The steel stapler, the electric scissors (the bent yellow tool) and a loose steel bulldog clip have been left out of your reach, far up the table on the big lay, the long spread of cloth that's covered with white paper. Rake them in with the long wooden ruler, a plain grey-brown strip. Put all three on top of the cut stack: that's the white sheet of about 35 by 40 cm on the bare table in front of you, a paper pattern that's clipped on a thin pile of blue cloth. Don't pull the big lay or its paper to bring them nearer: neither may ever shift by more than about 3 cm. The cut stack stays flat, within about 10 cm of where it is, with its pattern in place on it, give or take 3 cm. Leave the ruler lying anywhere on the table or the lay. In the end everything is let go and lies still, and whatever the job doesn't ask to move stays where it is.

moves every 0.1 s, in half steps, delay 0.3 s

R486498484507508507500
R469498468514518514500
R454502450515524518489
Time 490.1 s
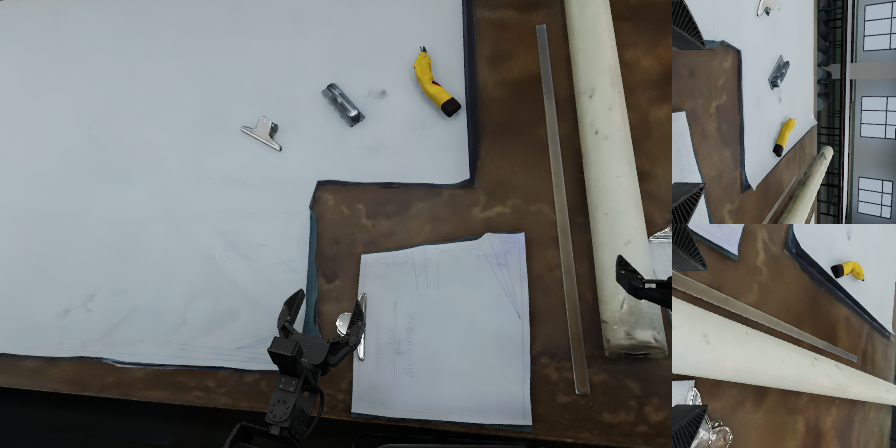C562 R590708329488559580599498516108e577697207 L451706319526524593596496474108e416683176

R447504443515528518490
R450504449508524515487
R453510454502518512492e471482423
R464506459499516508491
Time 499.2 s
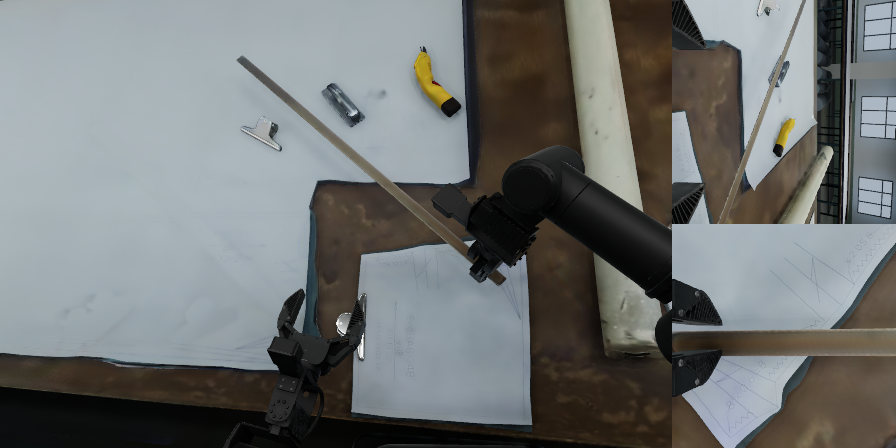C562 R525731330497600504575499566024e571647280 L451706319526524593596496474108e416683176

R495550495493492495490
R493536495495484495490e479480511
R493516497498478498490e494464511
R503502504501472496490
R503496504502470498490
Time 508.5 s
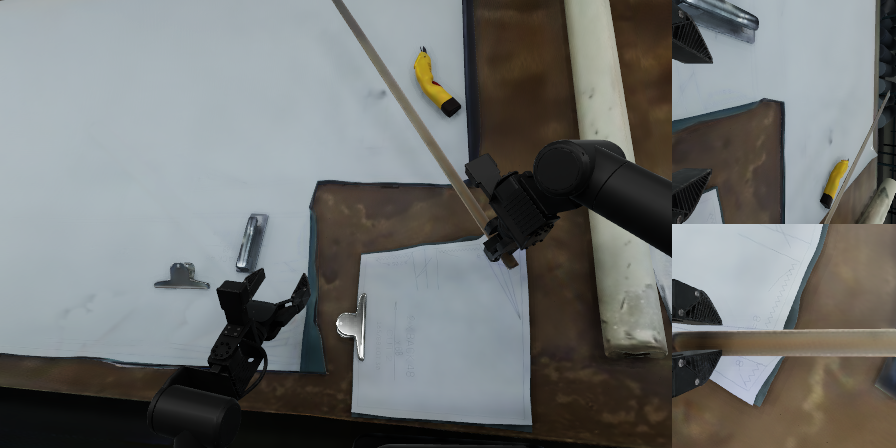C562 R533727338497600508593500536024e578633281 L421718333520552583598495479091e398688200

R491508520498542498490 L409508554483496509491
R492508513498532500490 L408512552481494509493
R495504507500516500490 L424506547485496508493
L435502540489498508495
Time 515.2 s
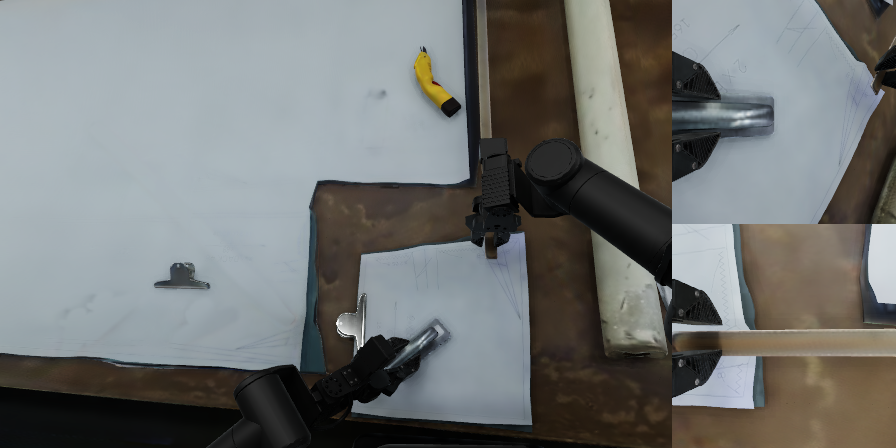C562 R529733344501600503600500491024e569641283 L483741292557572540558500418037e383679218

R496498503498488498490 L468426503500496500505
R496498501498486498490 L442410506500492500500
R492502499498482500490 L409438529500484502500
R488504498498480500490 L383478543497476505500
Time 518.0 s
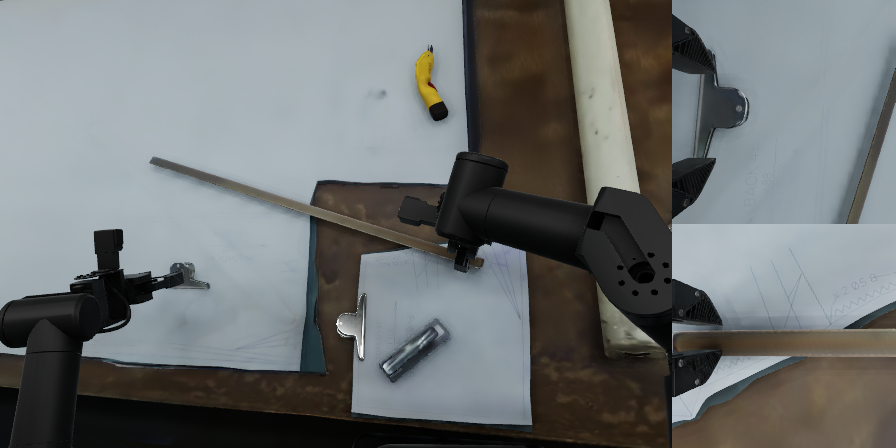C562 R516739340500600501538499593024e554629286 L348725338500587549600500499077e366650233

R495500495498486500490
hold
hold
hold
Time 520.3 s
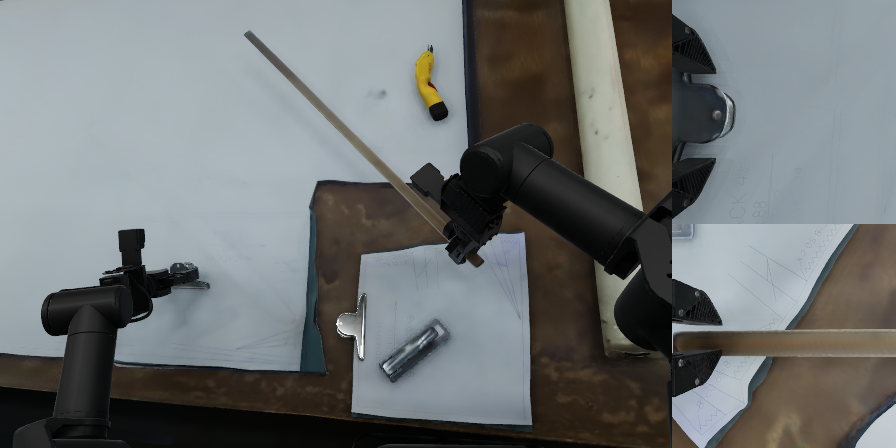C562 R515728339498600504583499556024e558637285 L347743345500588548600500499077e372658243

R493512491496550499490 L500500500500502500460
R489510492496550499490 L500500500500500500460
R486510490496548501490 L500500498500500500460
R487508492498536502490
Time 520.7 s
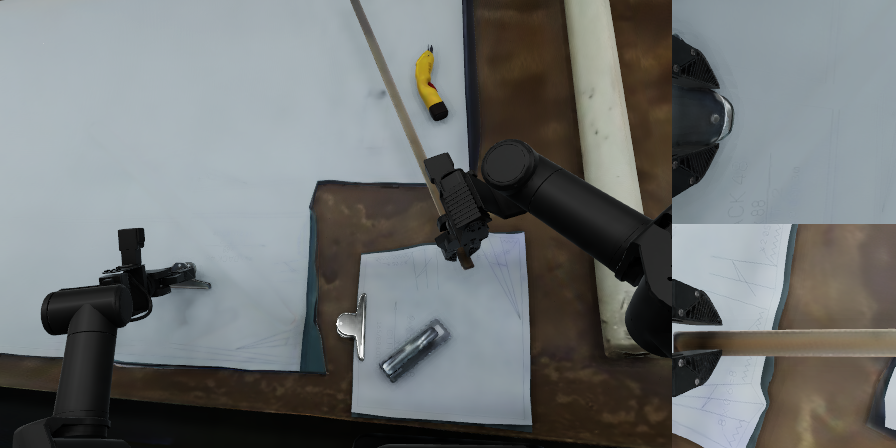C562 R514729339500600503598499521024e561641284 L347742346501587549600500499052e372658244

R491506493498528500490
R495502495498514500490
hold
hold
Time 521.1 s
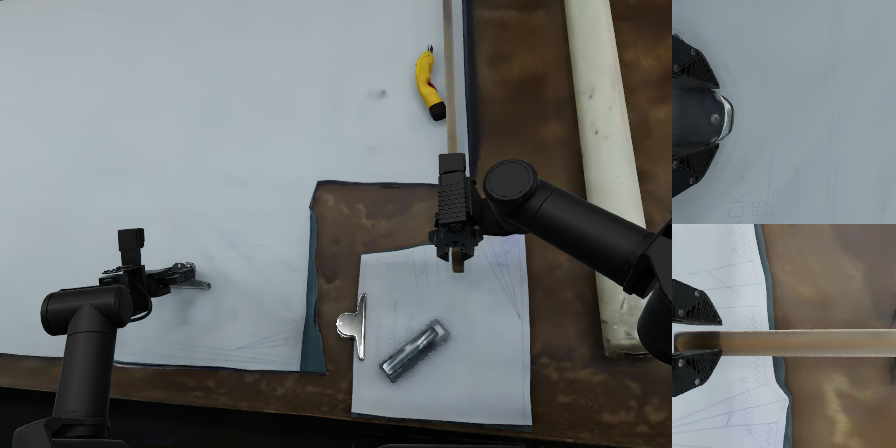C562 R512730338501600502600499490024e565645283 L347742346501587549600500499052e372658243

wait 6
R500524500
R500548500498500500490
R506550499496496499490
R508536501496490499490
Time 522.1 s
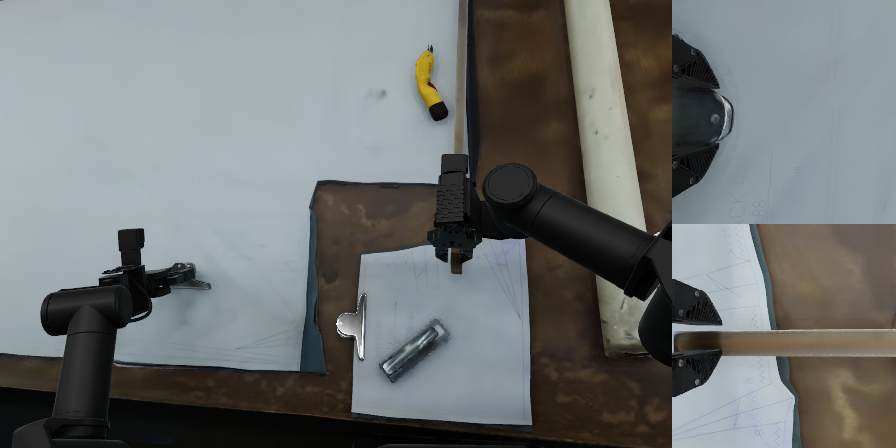C562 R511731337501600501599500487024e565646282 L347742345501587549600500498052e372658243

R513518506500488498490
R515508508500486498490
R515500508500484500490
R513498508502484500490
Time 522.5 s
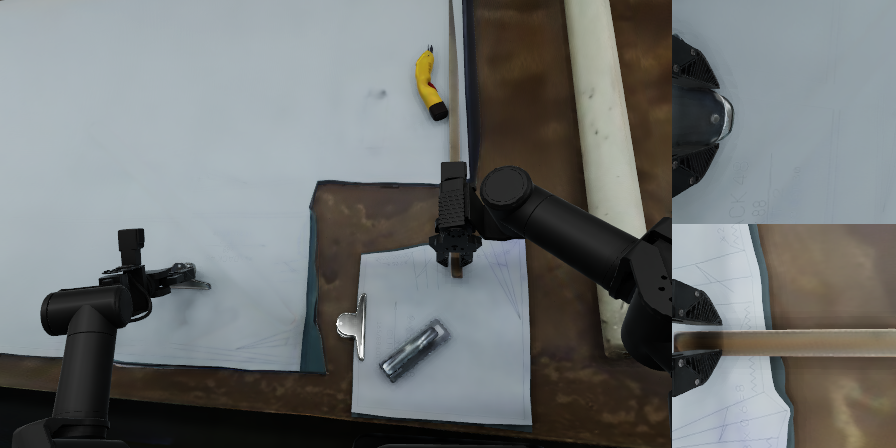C562 R512739337500600499600500491024e561648283 L347742345501587549600500498052e372658243

R516500510502480498490
R513500508500478498490
R511498508500476498490
R513498508502474500490
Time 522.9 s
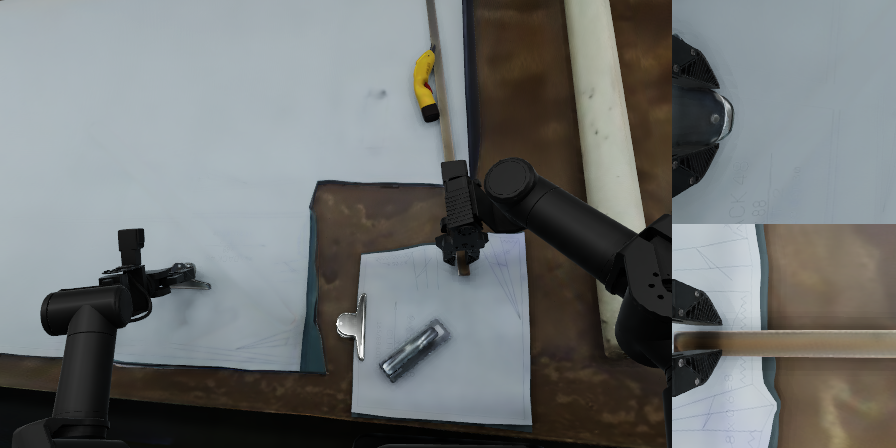C562 R515740339500600499600500502024e558647283 L347742345501587549600500498052e372658243

R513498508502472500490
R513496508500470498490
R511496506500470498490
R507494507500470498490
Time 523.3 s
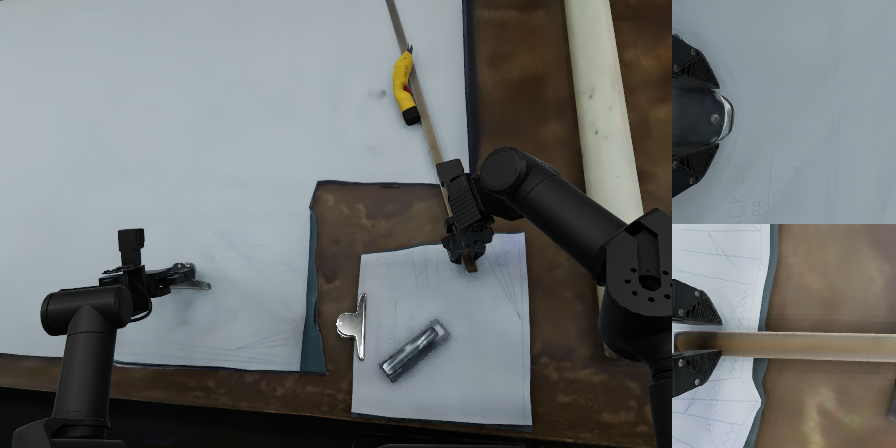C562 R518740341500600500598500520024e553644285 L347742345501587549600500498052e372658243

R509496505502470498490
R505496503502470498490
R502498502500468498490
R505496503500468498490
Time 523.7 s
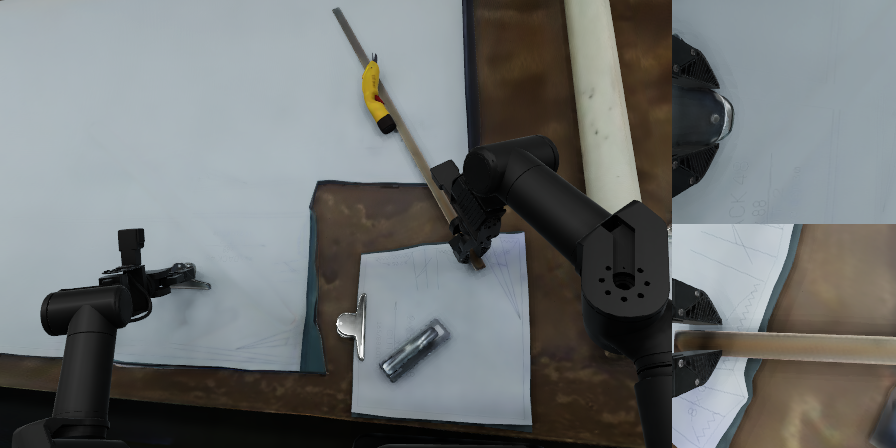C562 R520740342500600500591500541024e548640285 L347742345501587549600500498052e372658243

R498496500502468500490
R498498500502470500490
R500498500500470498490
R496498499500470498490
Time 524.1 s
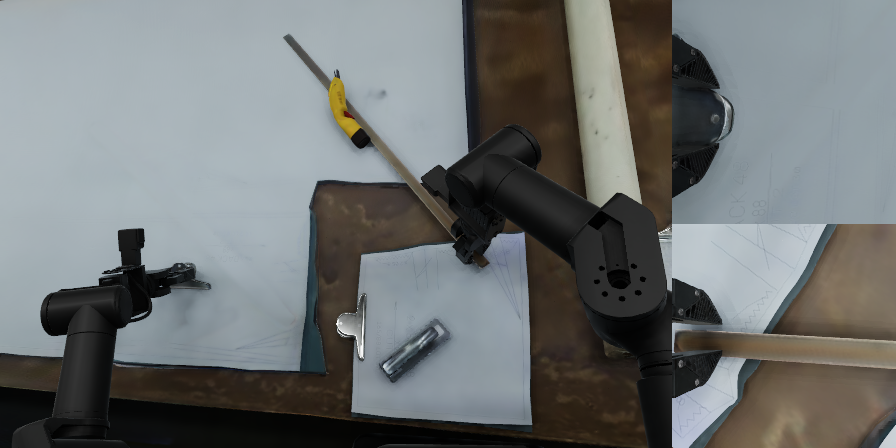C562 R521740342500600500580500560025e548636286 L347742345501587549600500498052e372658243

R492498497502468498490
R491500495502468500490
R491498495500470500490
R491498493500470498490
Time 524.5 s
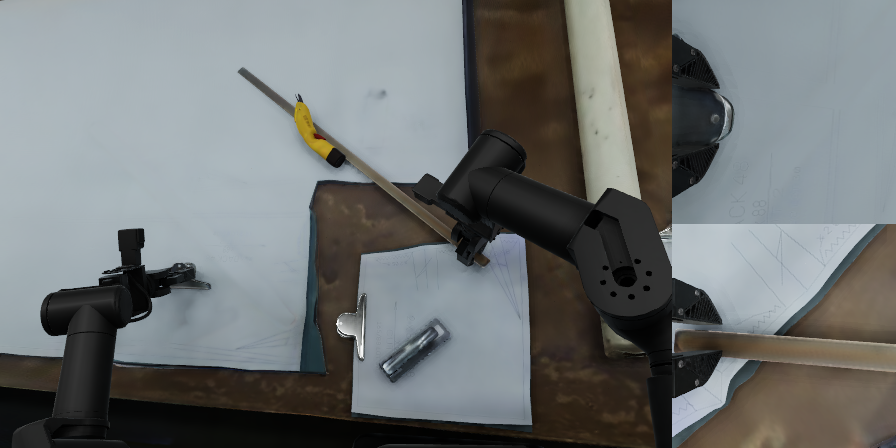C562 R520740342501600500566500575025e550633286 L347742345501587549600500498052e372658243

R487498494502470498490e512502500
R482500490500468500490e516506500
R471502484498470502490
R472502486500470502490
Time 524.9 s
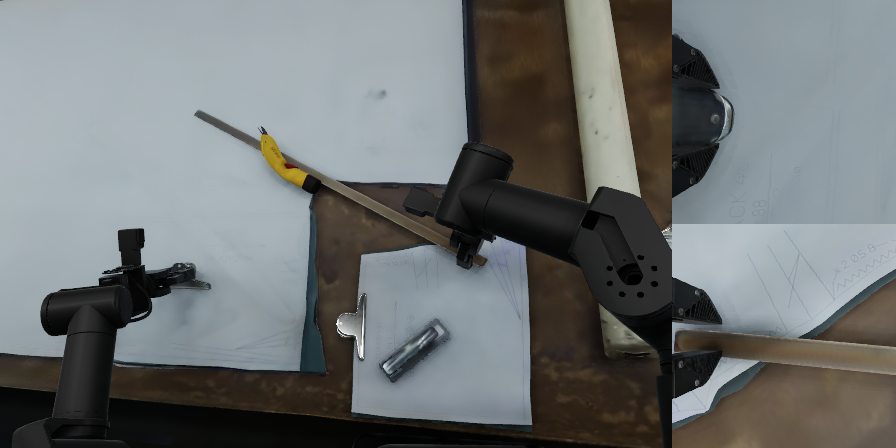C562 R518739342502600501548499588025e552630287 L347742345501587549600500498052e372658243

R478500489500472500490
R482500490500474500490
R491500495500486498490e506506499
R495500497e506512499
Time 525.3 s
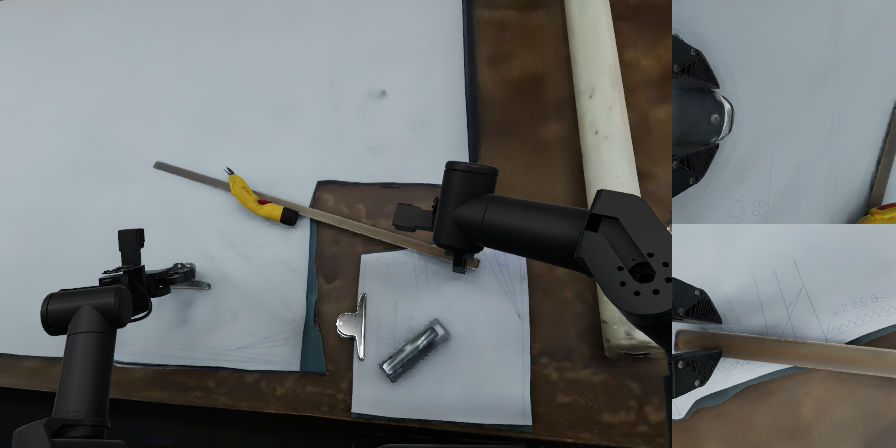C562 R513740339500600500529499596025e553630286 L347742345501587549600500498052e372658243

R495502497
hold
hold
hold
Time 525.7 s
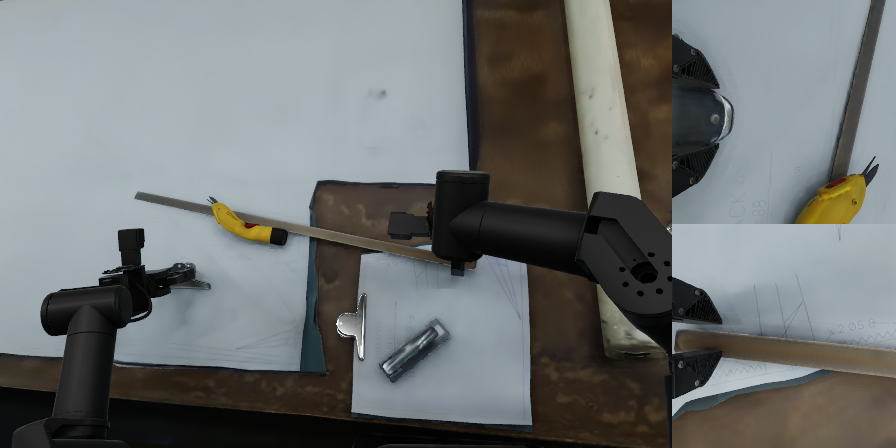C562 R512740338501600500521499598025e554630286 L347742345501587549600500498052e372658243

R500500500502512502490 L500472498
R502500502502524502490 L499442496
R504500501500536500490 L524414497
R505500503498542500477 L553406490500504502490
R502500502498542500478 L593442488500508502490
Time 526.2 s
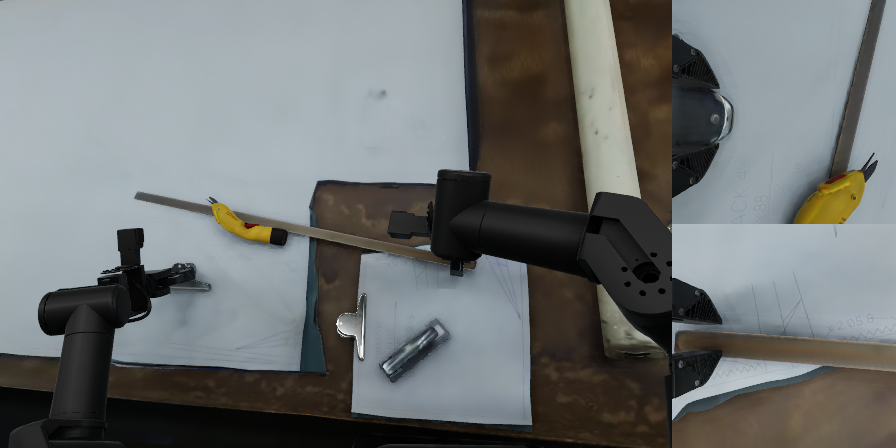C562 R512740338501600501526499597025e554631286 L348739345501588548600499498052e371656242

R502500502500542502478e489536495 L613478488502508502490
R519486503501544504490e512528496 L637502484500510498490
R535476503501546506490 L631498487502508498490
R560464511503546504490 L632492493504508497490
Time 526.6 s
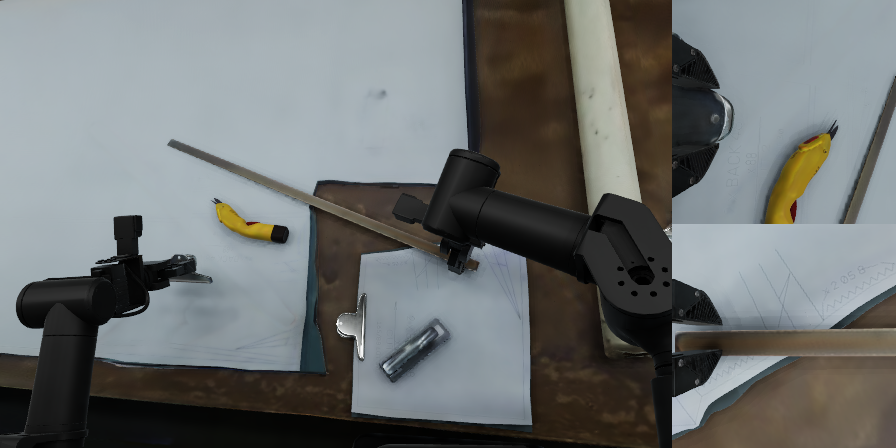C562 R514739339502600501552498585024e552636286 L361725343501588548600501496052e369654238

R568462508503546506490 L630492493502510500490e520534509
R573470502503546506490 L633492495502510500490e514518514
R575482491501546504490e580506482 L628496490500508500490
R574494479498544502490e585500475 L633500487500508498490
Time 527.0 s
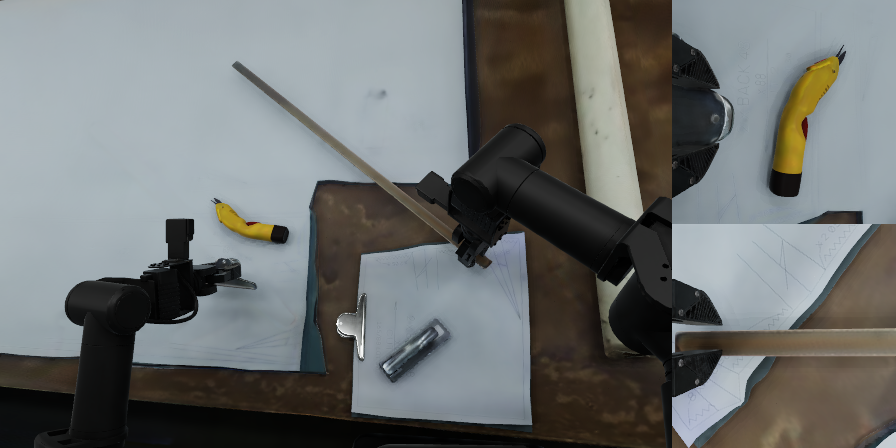C562 R522734340501600503576498565024e559640285 L388726339504588548600500491052e374666238

R588500479499542496490 L634498489502510500490e518516526
R587506471498542498490 L634498491502510500490e516508530
R582510464496540499490 L630500487500510500490
R579512462496540499490 L635498486500510498490
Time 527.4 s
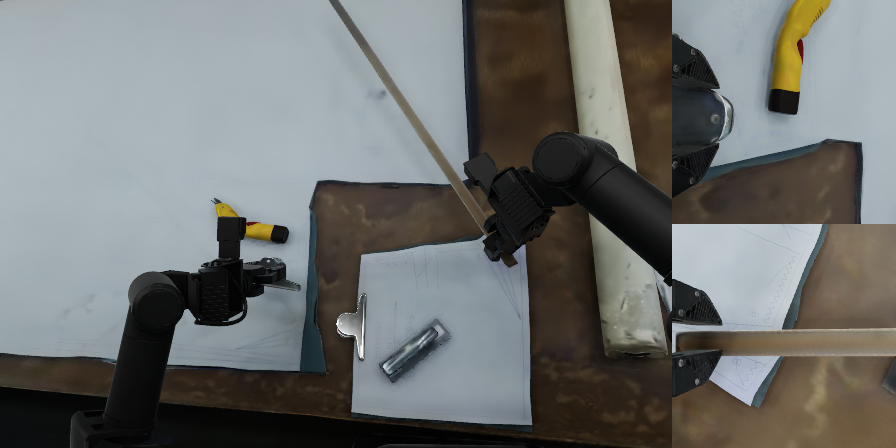C562 R536729338499600504593500537024e575642280 L414725337507588548599500486052e379672242

R577512462498542498490 L638496488502510500490
R564534466498532498490 L638496488502510500490
R547554473496522499490 L639496486500510498490e556522551
R523560480496512501490 L636496488500510498490e554514553
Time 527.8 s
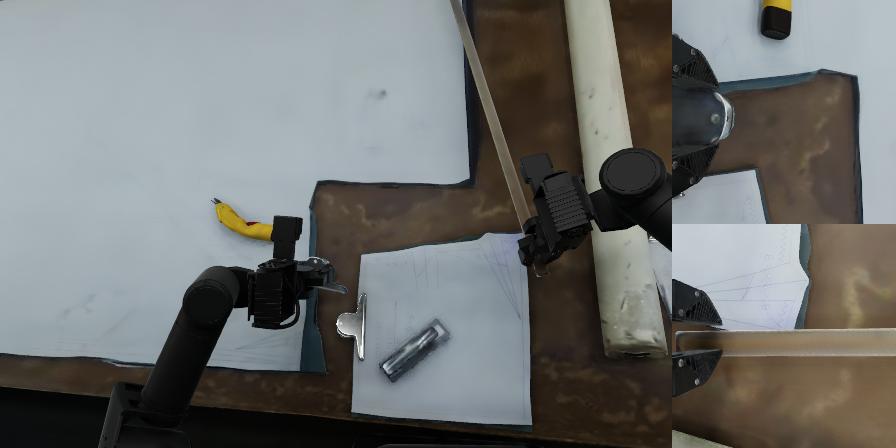C562 R552730332500600503600500507024e591645272 L440726334509588547598501480052e386676248

R516558488496506499490 L632496489502510500490
R509544493 L631502487500510500490
R501530496 L628506488500508500490e570508548
R499516496 L592534491e543502530
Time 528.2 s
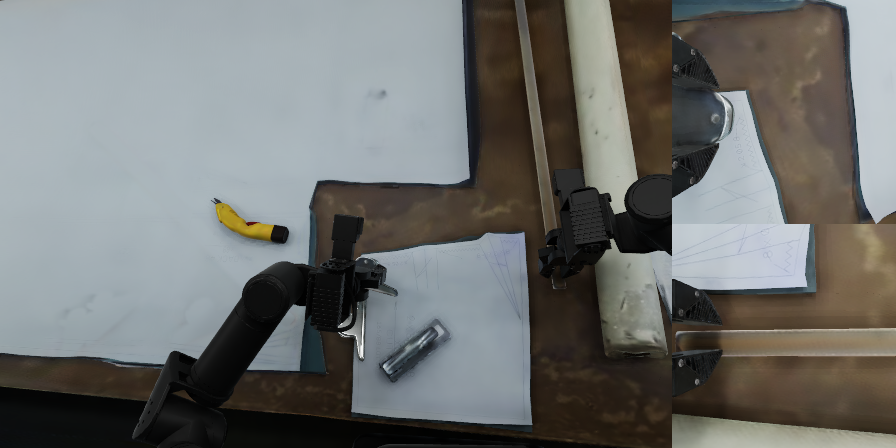C562 R560740328500600501600500493024e597648266 L467725332512587547597501475052e398681258

R501508496 L554560496500504500490
R501504496 L520574495
R501504496 L505572495
R501504496 L497552496
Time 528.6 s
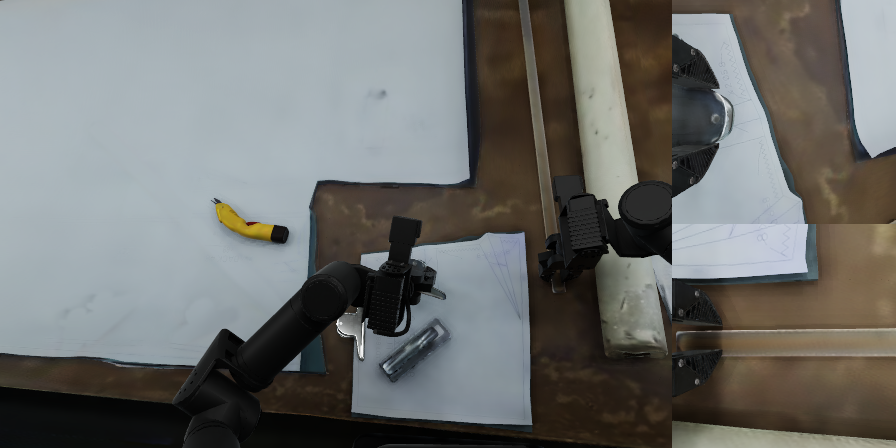C562 R561745327501600500600499492024e595650266 L488729330515587547595500470052e410684264

R501504496 L497532496
L500512500
L500506498
hold
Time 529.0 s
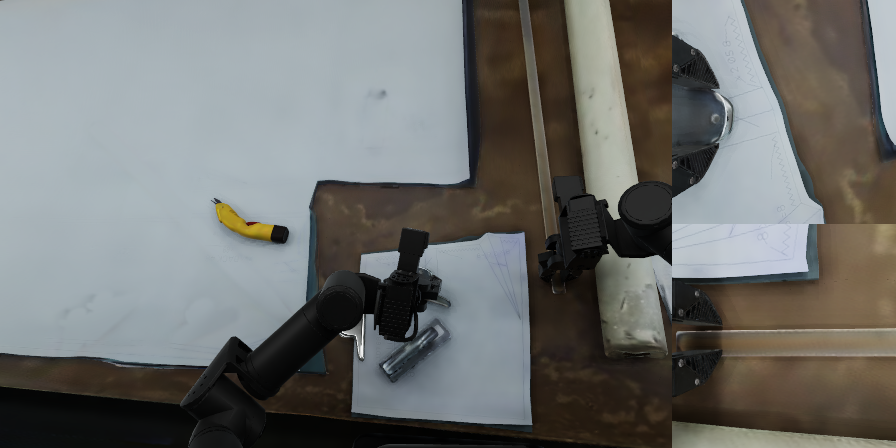C562 R561745327501600500600499492024e595650266 L490741329515587546595500470052e411687262

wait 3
R500498500500500500509 L498500500
hold
R500494500500500500515 L498498500500500502528
R500490500500500502515 L500494500500500500528
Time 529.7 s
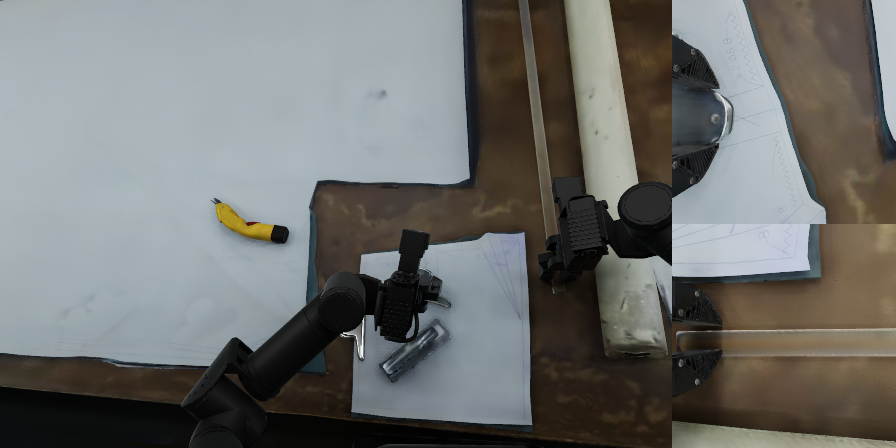C562 R561745327501600500600499492024e595650266 L490742329515587546595500470052e411687262

R500464502502500502512 L501472496500502500524
R503440504 L499448494500502500510
R501404510 L473420508502488498500
R501380510 L448404516500476498500
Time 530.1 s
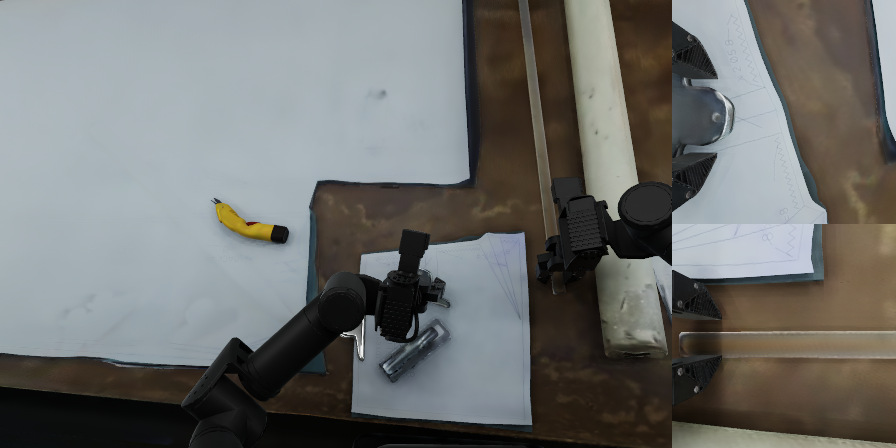C562 R561744326501600499600499493035e596650266 L490741329514588546595500470072e411687262

R510372511 L418436532497460496500e449466509
R522376509 L400474547497450496500e433452510
R556400508502502500509 L384496549496446499500
R582424508502502500509e526442482 L390494546495446497500
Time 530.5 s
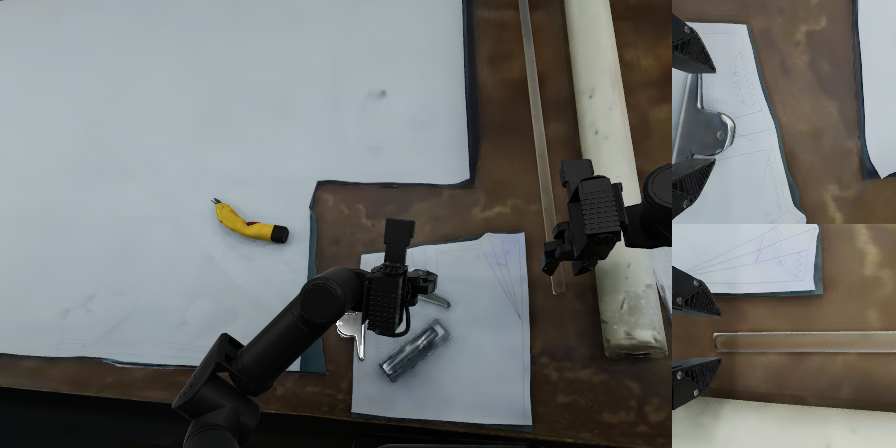C562 R561726325501600499600499492038e600643265 L483727329509589545598499482078e408684263

R604448505502502498515e525446480 L388496547493444497500e449444511
R610454504504502497511 L386496549494444499500e456440518
R591464503502504500512 L386494551496446501496
R573470504502504500508 L388494551496446499500
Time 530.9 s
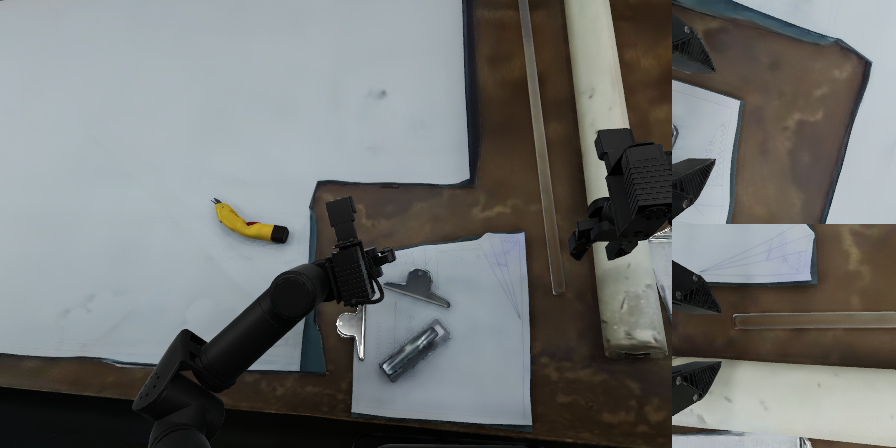C562 R572708326500600499600500493046e605633262 L461725338495590543598496521078e396675264

R537484503500502500505e502470498 L388496549493446497500
R514492502e500470500 L386494549494446499500
R507494503 L384492549494444499500
R505496503 L386492551496444499500
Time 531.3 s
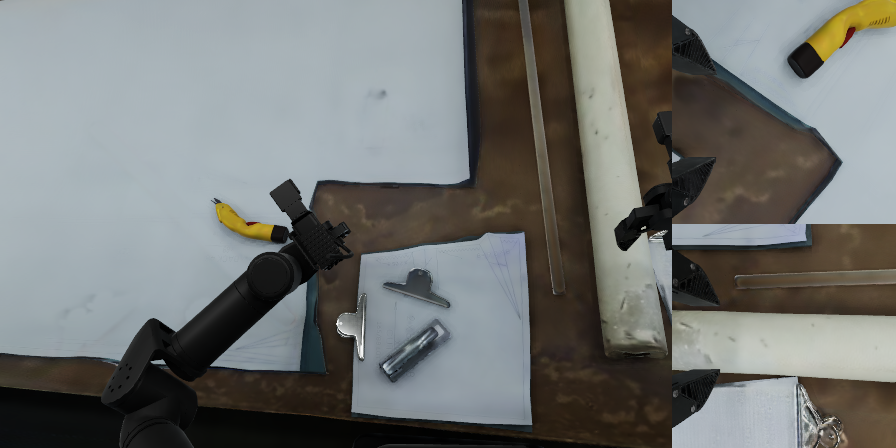C562 R588702326500600500600500492059e607628260 L439725348481592533582496558075e390666267

R500498502 L388492551496446499500
R500496502e500480498 L392494548493446497500
Re500478498 L413492539496456499500
R504496501 L434492530498468498500
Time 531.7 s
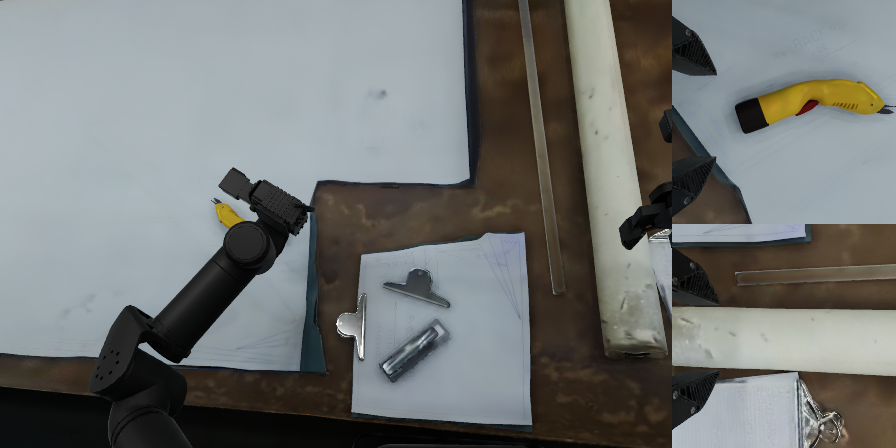C562 R589702326501600499600499492060e607625260 L416725357472594519553498585075e390659272

L470496514500484498500
L491496505
L503496504
L503498504
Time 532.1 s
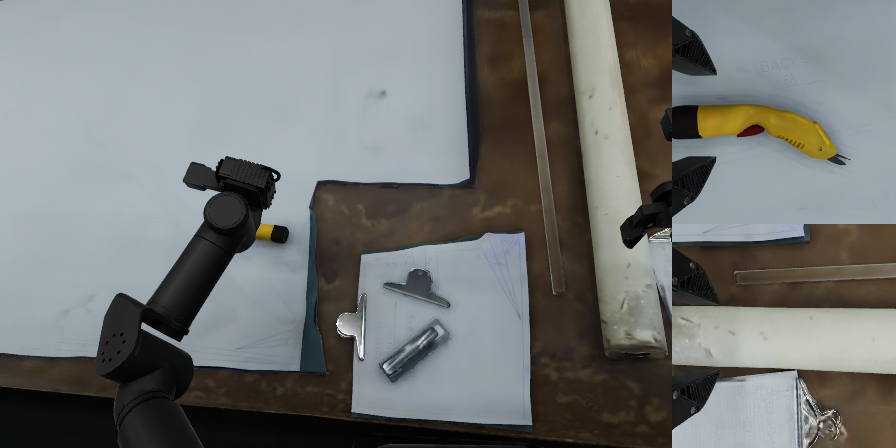C562 R590701326501600500600499492060e607623260 L401724363470595508528501596075e393655277

L503498504
Le499490504
Le499490504
L496498501
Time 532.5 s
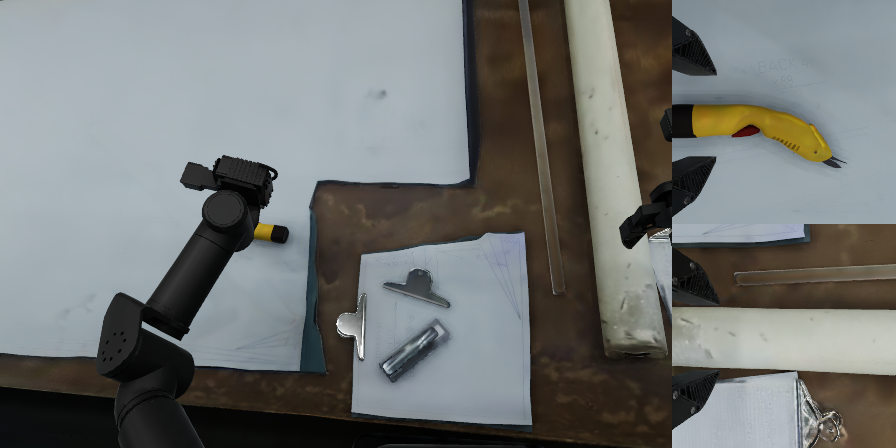C562 R589701326501600500600499492060e607623260 L400724364470595508526500596075e394655278

hold
hold
hold
L495532505
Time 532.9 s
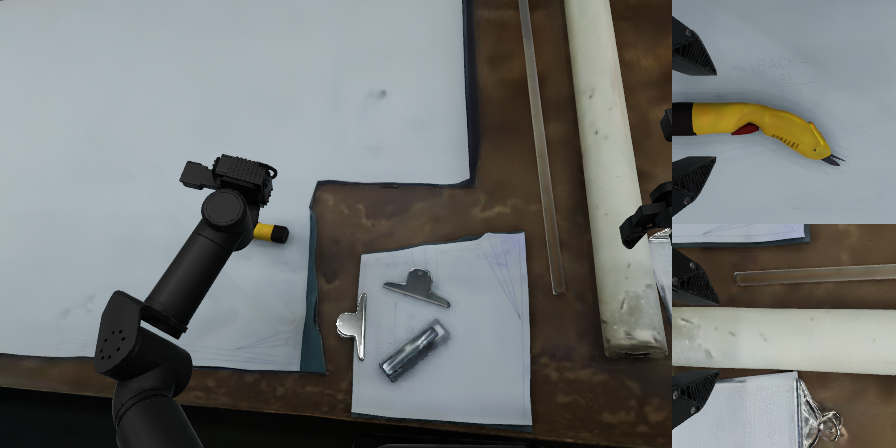C562 R589701326501600500600499492060e607623260 L400724364470595508526500596075e394654278

L489560510
L482580505
L480586503
L484566498
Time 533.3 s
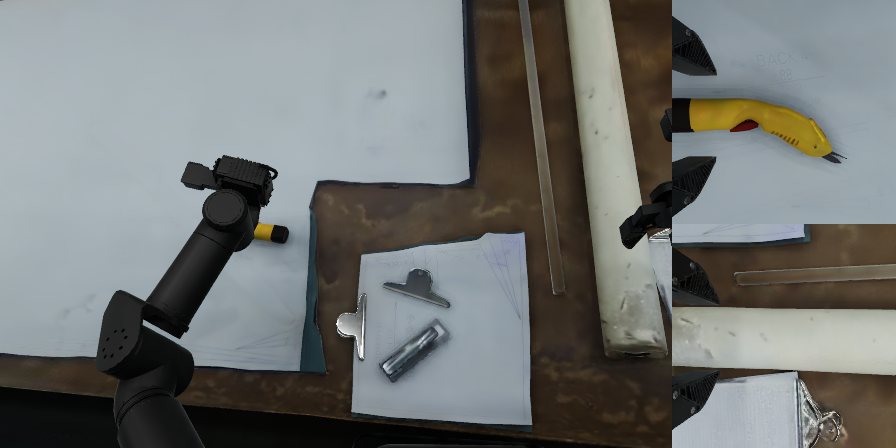C562 R589701326501600500600499492060e607623260 L400727366470595509527499596074e395655279

L487544496
L494520499498498500460
L496508499498498500460
L500502498498500500460
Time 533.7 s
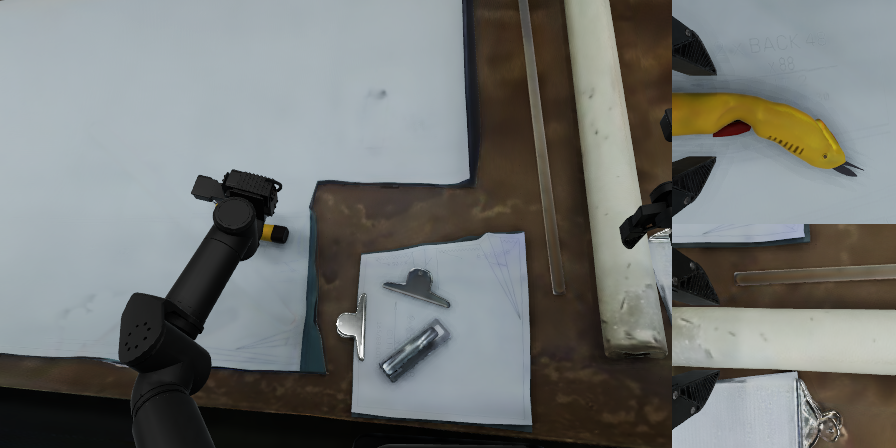C562 R589701326501600500600499492060e607623260 L397741367470595509526499596074e399659280

L498502500500500500460
L500500500500500500462
L500500500500500500462
L500500500500500500462
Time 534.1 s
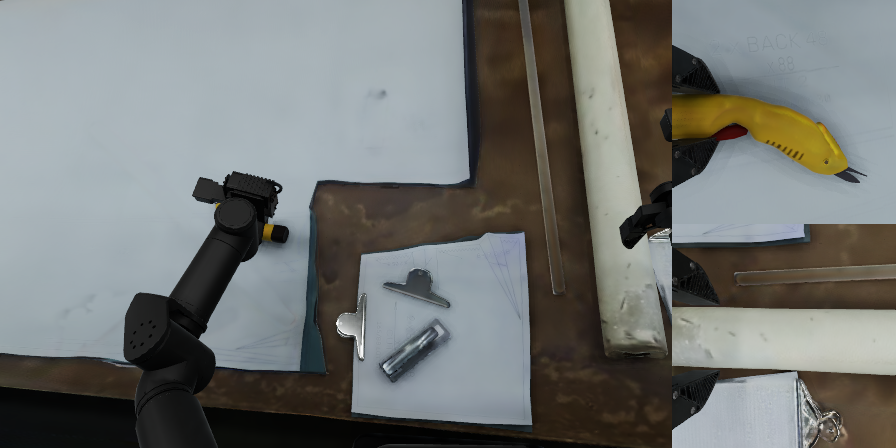C562 R589701326501600500600499492060e607623260 L396743366470595507526500597040e400659280

hold
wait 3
L502472500
L504444499
L520404497502504502490
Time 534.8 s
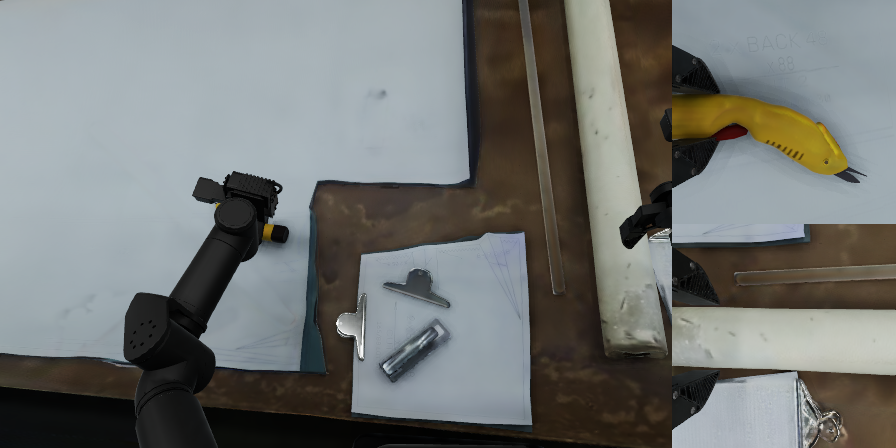C562 R589701326501600500600499492060e607623260 L396743366470595507526501597040e400659280

L537378491504508499490
L578414468504520499490
L606458448504528499490
L625492427500532500490
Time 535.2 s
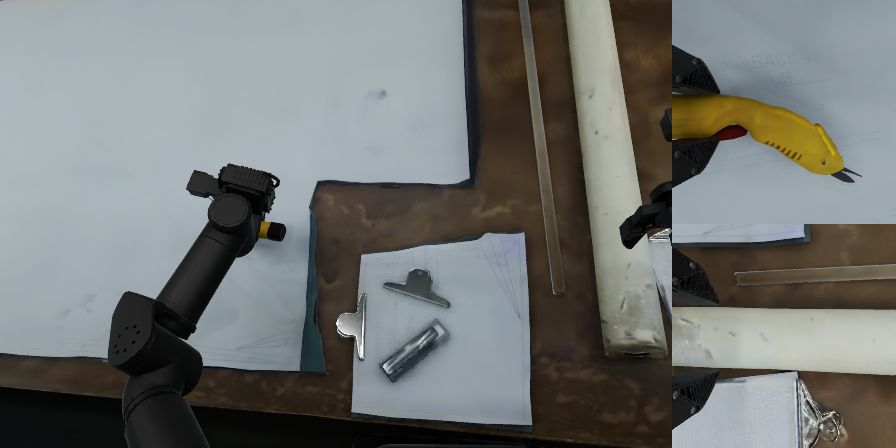C562 R589701326501600500600499492060e607623260 L399731364470595506527503596039e396656279

L619494428500532500490
L619492430502532500490
L619494430502532502490
L619494430502534502490
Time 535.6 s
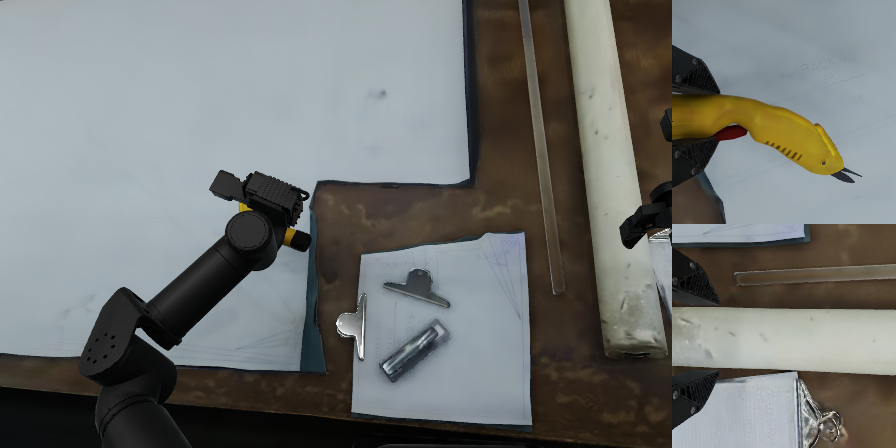C562 R589701326501600500600499492060e607623260 L419723352472595512544501590039e389651276

L621492432502534500490
L619492432500532500490
L621492432502532500490e553474547
L619492432502532500490
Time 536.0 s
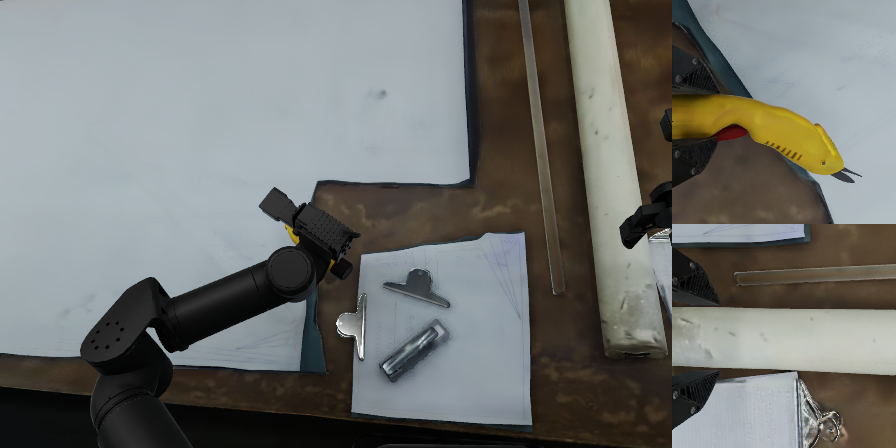C562 R589701326501600500600499492060e607623260 L443723337476595519562501578039e391648279

L619492432502532502490
L621494430502532500490e588480548
L621494430502532500490
L619494432502532500490
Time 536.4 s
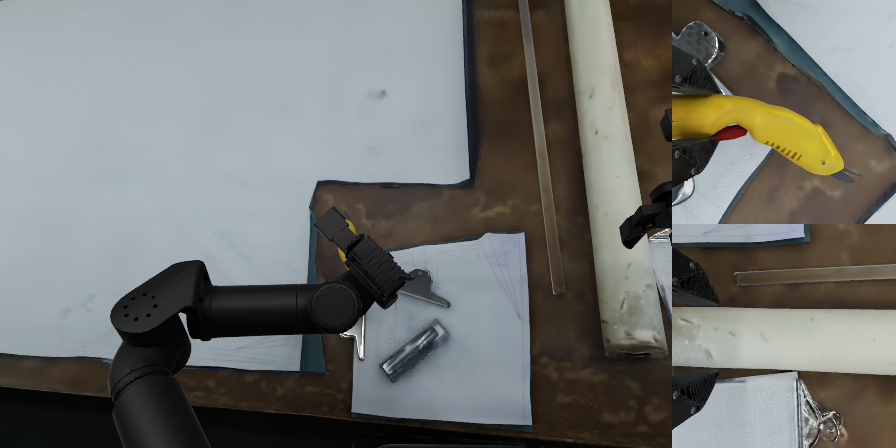C562 R589701326501600500600499492060e607623260 L467723323480595523578501563039e402645287

L621496430500532500490
L621494428500532500490e615486524
L619494432502532500490
L609508442504528499490
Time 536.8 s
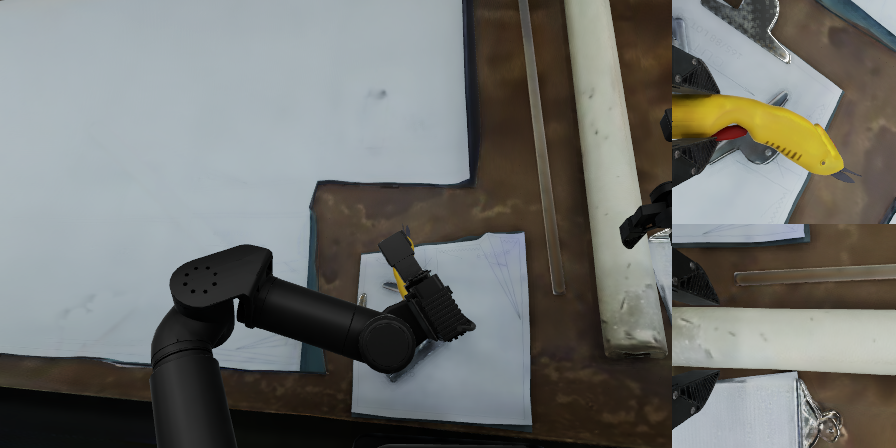C562 R589701326501600500600499492060e607623260 L491723308486595527590501544039e421644294

L597526445502524500490
L558554465500514500490e567514490
L526572486500506498490e539518490
L500574502
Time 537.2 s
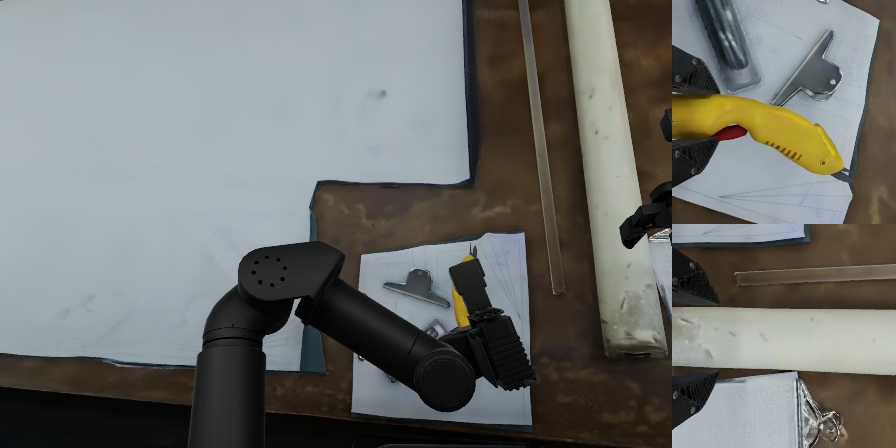C562 R589701326501600500600499492060e607623260 L514724295492595530597501525039e442643297

L500568500
L500546498
L502526500
L504508501
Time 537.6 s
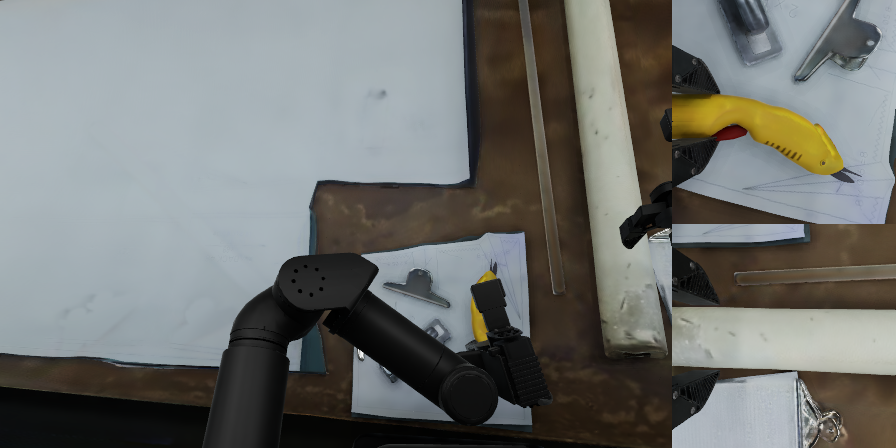C562 R589701326501600500600499492060e607623260 L519738292494595530598500520039e450648295

L502504500
hold
hold
L502500500500500500514
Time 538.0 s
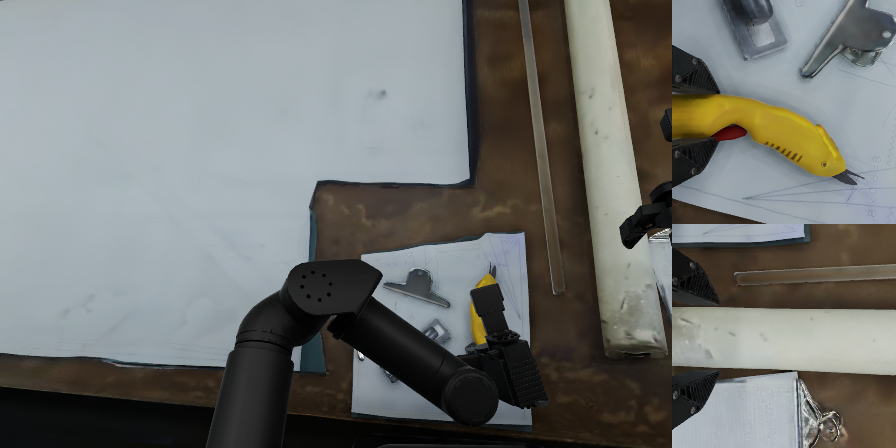C562 R589701326501600500600499492060e607623260 L519742292494595530598500520039e451651294

L502498500
L502494500500500500526
L502490498500500500519
L501462496500500500512
L501436496500500500505
